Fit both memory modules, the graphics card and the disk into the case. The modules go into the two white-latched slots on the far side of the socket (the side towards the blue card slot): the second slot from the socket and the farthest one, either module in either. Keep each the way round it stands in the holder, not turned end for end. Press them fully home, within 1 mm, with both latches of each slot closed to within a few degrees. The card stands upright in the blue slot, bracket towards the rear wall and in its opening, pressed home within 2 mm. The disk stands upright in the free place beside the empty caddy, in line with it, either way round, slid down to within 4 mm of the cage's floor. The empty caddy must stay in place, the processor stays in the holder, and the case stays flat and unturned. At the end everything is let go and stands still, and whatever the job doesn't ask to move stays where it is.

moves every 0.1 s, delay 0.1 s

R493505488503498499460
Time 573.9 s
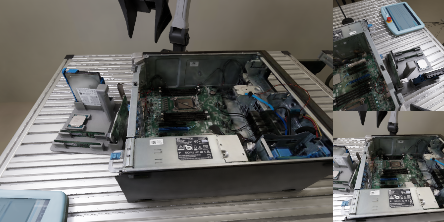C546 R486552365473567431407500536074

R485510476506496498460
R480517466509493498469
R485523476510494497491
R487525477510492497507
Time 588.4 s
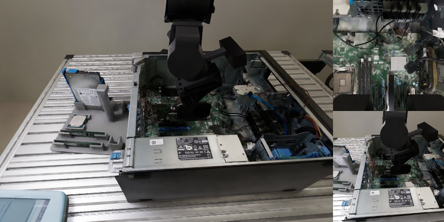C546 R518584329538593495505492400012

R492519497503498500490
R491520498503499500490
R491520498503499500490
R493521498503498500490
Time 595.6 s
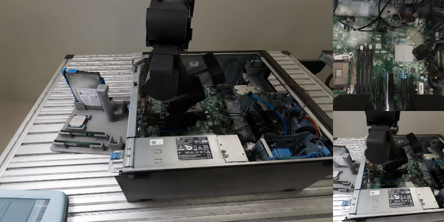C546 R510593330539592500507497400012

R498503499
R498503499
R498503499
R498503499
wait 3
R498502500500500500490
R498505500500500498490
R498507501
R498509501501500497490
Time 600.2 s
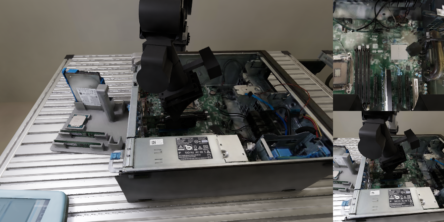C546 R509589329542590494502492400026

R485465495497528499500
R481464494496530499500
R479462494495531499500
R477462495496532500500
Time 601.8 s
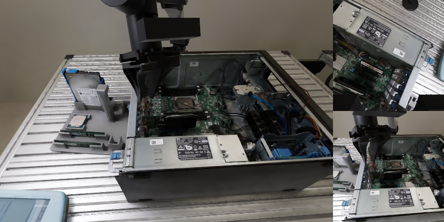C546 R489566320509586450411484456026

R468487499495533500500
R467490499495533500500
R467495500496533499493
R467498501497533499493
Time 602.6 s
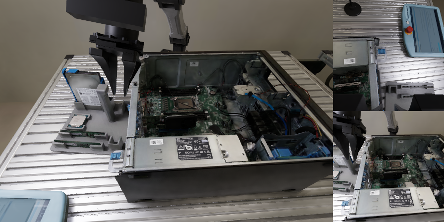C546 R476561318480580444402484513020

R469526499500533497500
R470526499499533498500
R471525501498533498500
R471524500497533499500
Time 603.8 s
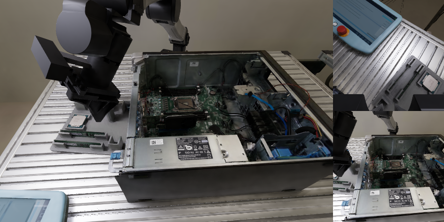C546 R460579317447579469442493581020

R472534511496533500500
R472534512495533500500
R472532513495531500500
R473529514496529501500
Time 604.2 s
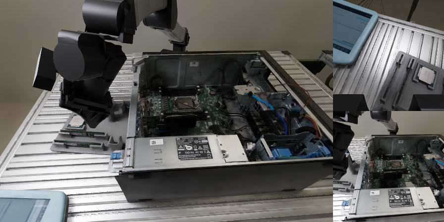C546 R454587319441578482468497595020

R476526513497525501500
R479522511497521501500
R482519509497517501500
R483516508498514501500
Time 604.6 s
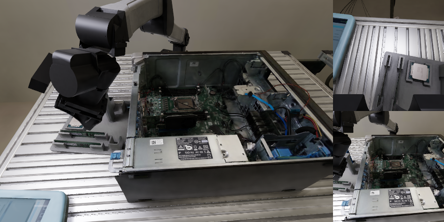C546 R449593322438578493490501599020

R485516509499512501500
R485519509500512501500
R486520510501511500500
R486522511502511500500
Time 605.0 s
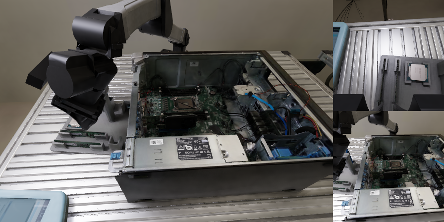C546 R447594323437578496499504600020

R487519509502509500500
R488514507501507501500
R490510505500505501500
R491509506501504501500
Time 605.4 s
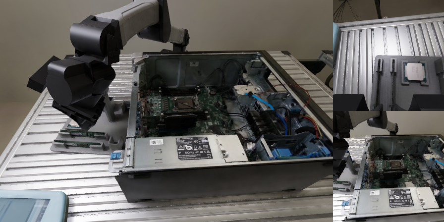C546 R446596324438578499503504600020

R492510508502504501500
R492508508502504501500
R493507507502503501500
R495503504
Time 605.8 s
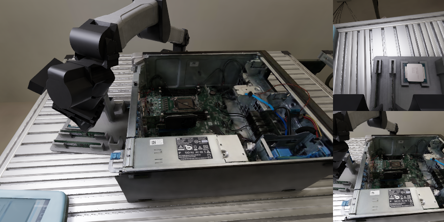C546 R445598325437578501505503600020

R498503503
hold
hold
R501495498
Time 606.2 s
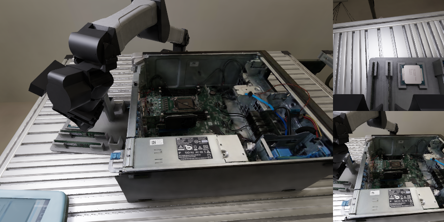C546 R444600326437577503507501600020

R501495498
R500495498
R500495498
R501495498
R501495498
R500495499
R499498499
R499502499499500499500
R500505500
R501509501499500498500
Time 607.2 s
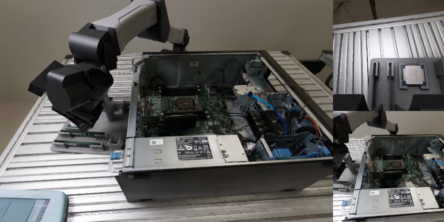C546 R444600325436577502507503600020

R501511502
R502510504500500497500
R501503502499500497500
R501502502498500497500
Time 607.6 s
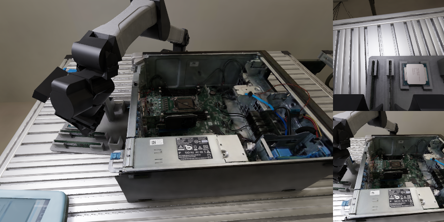C546 R444605326437578503507502600020

R500503501498500497500
R501503502498500497500
R501505502498500497500
R502506502499500497500
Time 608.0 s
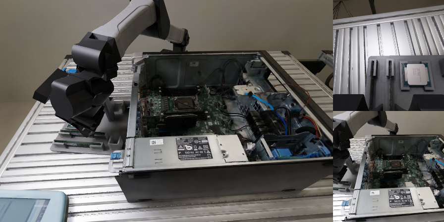C546 R443606326437578502507503600020

R502504502499500497500
R502501501
R502501501
R501500501
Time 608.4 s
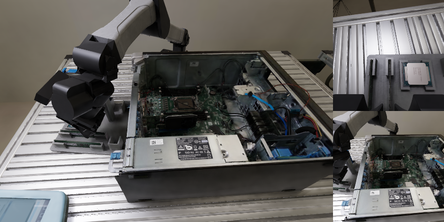C546 R444607326438578502507503600020

R501500502
hold
hold
hold
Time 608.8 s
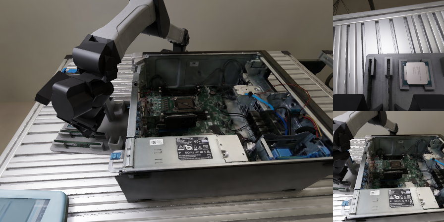C546 R444608326439579502507503600020

R501498499
hold
hold
hold
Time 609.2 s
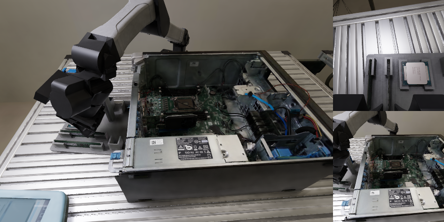C546 R444607326440580501507504600020

R501501500500500500495
R500501500500500500495
R500500500500499500495
R500499499500499500495
R501499500501500500495
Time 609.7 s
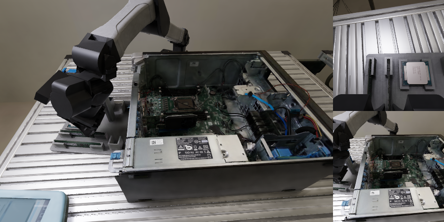C546 R444607326440580501508505600009

R500499500501500500495
R500499499500500500495
hold
hold
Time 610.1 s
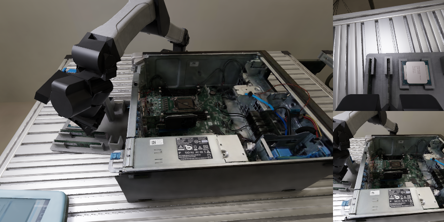C546 R444607326440580501508504600002

hold
R499497499500500501507
R499494500
R499489500
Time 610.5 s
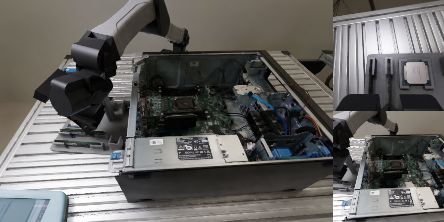C546 R444606326440580501508505600002

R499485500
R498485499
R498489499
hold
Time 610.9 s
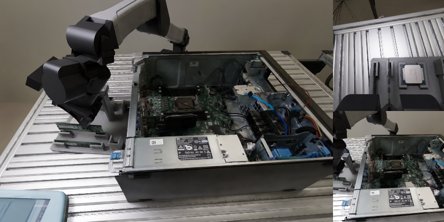C546 R444595326439579499507507599000

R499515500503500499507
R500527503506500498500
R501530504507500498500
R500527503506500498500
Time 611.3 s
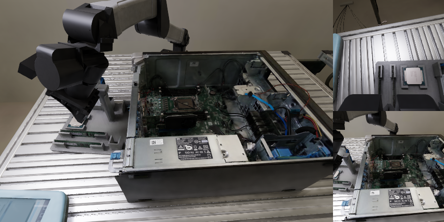C546 R443592325438579497507509599000

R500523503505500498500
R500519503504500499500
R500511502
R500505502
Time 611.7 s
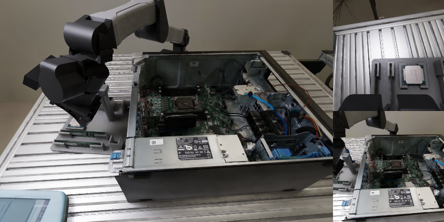C546 R444597326439580500508506600000

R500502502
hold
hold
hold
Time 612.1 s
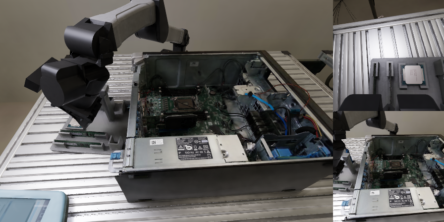C546 R444599326439580501508504600000

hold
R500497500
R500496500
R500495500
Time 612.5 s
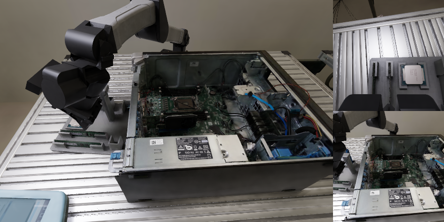C546 R444601326440580502508503600000

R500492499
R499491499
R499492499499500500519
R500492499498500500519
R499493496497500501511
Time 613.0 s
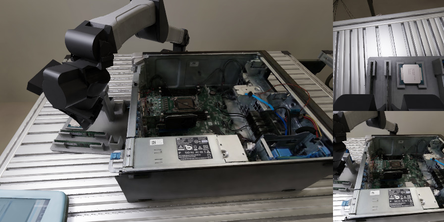C546 R444599327440580502507503600015

R500502499
R502501502
hold
hold
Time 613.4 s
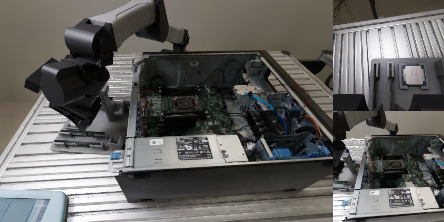C546 R443599326439579501507505600020

R501503501
R501506501
R500508500
R500507499
R500505499
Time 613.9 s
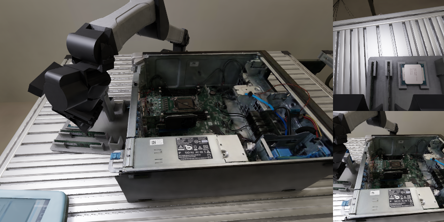C546 R444603327440580502507503600020

R500504498
R500504498
R500504498
R500502499
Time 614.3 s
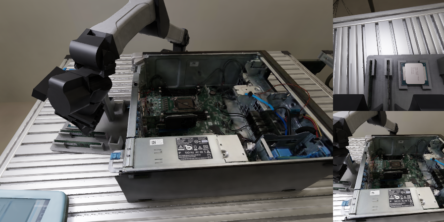C546 R444605327440580502507503600020

R500502499
R500502498
R500501498
R500499498
